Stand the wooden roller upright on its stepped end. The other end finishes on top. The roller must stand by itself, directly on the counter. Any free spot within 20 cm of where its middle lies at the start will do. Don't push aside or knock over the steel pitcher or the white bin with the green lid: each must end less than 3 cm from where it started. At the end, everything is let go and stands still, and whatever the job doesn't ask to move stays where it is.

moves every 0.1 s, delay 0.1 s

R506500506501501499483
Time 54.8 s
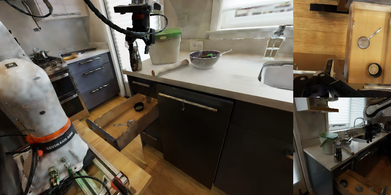C530 R489531409477597487421489560089e417439340

R513499513501503499483
R523499523502505498487
R532499531503508498500
R534499535503509498500
R537500538503510498500
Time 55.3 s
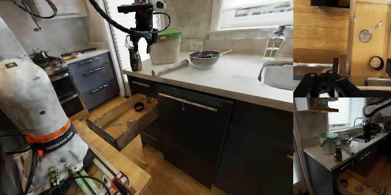C530 R494531414480597490423490563073e420440343

R538500539503510498500
R538499539504510498500
R538499539504510498500
R539499539504510498500
R538500538504510498500
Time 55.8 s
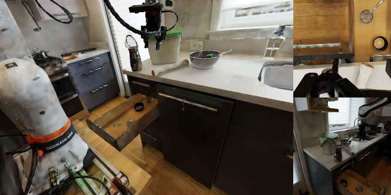C530 R508531428484599496429491570073e430443353

R539501539504510498500
R540502539504510499500
R539502539504510499500
R540503539504510498500
R540505540504510498500
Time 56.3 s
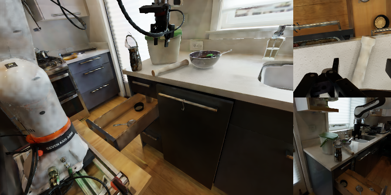C530 R520531439487599501436491576073e438447361

R539505539504510498500
R537507537504510499500
R534508534504509499500
R530508530504508499500
R525507525503507499500
